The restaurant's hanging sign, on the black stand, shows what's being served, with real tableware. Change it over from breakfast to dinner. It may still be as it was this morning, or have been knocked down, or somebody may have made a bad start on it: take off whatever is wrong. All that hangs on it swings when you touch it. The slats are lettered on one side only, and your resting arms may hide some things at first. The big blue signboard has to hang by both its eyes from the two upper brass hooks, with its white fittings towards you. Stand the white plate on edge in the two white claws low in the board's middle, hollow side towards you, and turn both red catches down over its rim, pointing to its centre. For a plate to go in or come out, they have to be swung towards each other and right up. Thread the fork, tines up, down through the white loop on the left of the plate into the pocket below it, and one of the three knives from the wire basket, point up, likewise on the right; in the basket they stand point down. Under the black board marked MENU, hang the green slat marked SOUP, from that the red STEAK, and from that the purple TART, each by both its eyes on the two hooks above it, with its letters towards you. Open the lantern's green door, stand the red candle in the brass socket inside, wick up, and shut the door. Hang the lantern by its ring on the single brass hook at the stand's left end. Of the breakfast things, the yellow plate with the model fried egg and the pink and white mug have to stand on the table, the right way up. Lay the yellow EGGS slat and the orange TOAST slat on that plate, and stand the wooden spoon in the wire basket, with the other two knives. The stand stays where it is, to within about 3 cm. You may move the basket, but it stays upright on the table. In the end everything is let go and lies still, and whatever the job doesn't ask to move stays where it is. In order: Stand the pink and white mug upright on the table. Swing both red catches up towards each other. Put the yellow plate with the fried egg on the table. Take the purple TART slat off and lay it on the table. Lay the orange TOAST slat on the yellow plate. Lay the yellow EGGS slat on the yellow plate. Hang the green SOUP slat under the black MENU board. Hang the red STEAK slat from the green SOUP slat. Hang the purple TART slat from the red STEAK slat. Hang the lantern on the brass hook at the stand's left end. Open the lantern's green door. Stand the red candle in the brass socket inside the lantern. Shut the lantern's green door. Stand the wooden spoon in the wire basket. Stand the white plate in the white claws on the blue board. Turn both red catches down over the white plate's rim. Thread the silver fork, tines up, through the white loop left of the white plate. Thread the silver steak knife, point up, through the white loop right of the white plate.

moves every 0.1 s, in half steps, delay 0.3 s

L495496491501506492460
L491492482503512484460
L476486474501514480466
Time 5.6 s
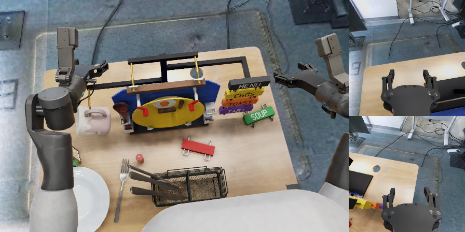C569 R582682353471561574593499537073e582673234 L440683361502560580600501496073e436670233

L475484467502516476485
L472482463502518474495
L471486458500518474500
L469488456498516473500
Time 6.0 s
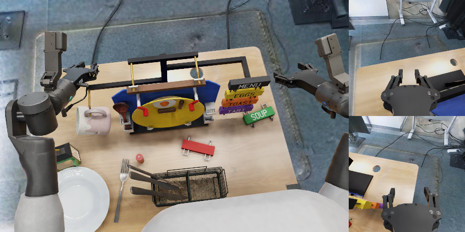C569 R582682353471561574593499537073e582673234 L439681357519558580598488486029e430668229

L472490453499518471500e441466464
L474500449497518471500e444462462
L471510446495516473500
L478516441495516471500
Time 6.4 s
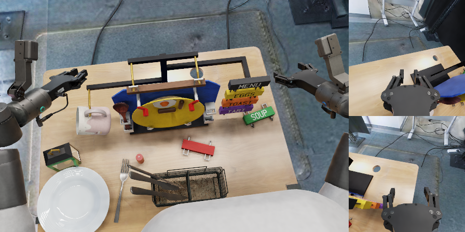C569 R582682353471561574593499537073e582673234 L436677349542550576590467471026e420663222

L478520439495516471500
L481526436493514468500
L481526434493512468500
L485528434493512470500
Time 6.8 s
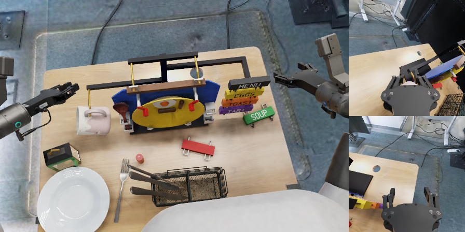C569 R582682353471561574593499537073e582673234 L432678336565538566574446459026e411657215

L490526441494510475500
L493522458495506481500
L498522467496504485500e484482489
L501518472498504487500e484480489
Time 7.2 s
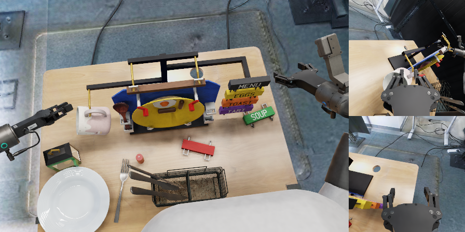C569 R582682353471561574593499537073e582673234 L430681324576526559558431456026e408654211

L503524472495504491500
L502516478497502491500
L500510486499500494500
L504510490499500496500e486486498
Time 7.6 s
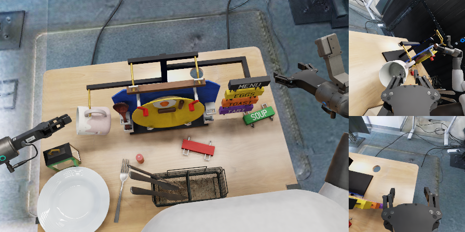C569 R582682353471561574593499537073e582673234 L430685318581519556549425455026e405651209

L506510491499502494500e484482499
L502518486
L504512489499500496500
L504508490499500494500
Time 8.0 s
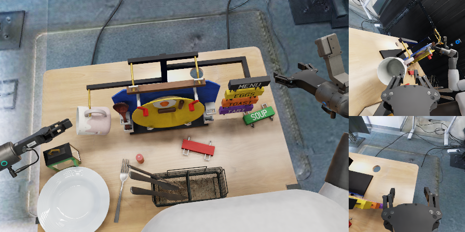C569 R582682353471561574593499537073e582673234 L430686315582515556545423455026e405650208

L503508492e494492501
L500504498e492490501
hold
hold
